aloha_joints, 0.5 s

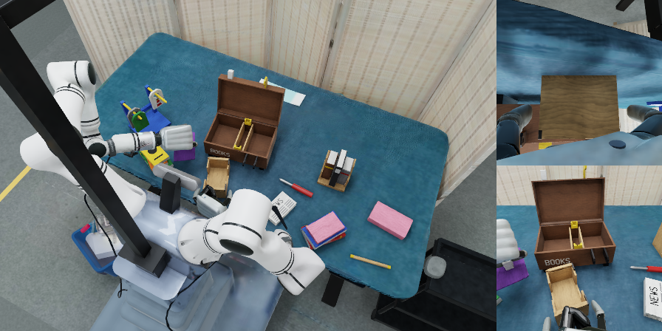R joints 8 -119 34 -58 -17 -57 -235, 245 4 42, 81 30 -50, -35 94 0, 97, tips -5 69 144, -12 154 152, -15 87 76, -34 78 72, -51 80 66. L joints -57 -82 27 -111 68 82 78, 337 167 111, 35 11 -93, 47 -88 7, 17, tips 1 95 119, 21 114 147, 21 87 84, 37 78 73, 54 80 67. Camera -237 -341 1155, 48 22 -85, 42 -91 1
[-0.998, -1.425, 0.470, -1.937, 1.182, 1.428, 1.359, 0.16, 0.001, 0.095, 0.119, 0.021, 0.114, 0.147, 0.021, 0.087, 0.084, 0.037, 0.078, 0.073, 0.054, 0.080, 0.067, 0.136, -2.083, 0.598, -1.015, -0.300, -0.992, -4.094, 0.93, -0.005, 0.069, 0.144, -0.012, 0.154, 0.152, -0.015, 0.087, 0.076, -0.034, 0.078, 0.072, -0.051, 0.080, 0.066]

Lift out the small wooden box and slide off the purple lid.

[-0.961, -1.465, 0.423, -1.694, 1.124, 1.371, 1.175, 0.00, 0.001, 0.094, 0.119, 0.021, 0.114, 0.147, 0.021, 0.087, 0.084, 0.037, 0.078, 0.073, 0.054, 0.080, 0.067, 0.025, -1.994, 0.543, -1.199, -0.327, -0.933, -4.096, 1.00, -0.005, 0.069, 0.144, -0.012, 0.154, 0.152, -0.015, 0.087, 0.076, -0.034, 0.079, 0.072, -0.051, 0.080, 0.066]
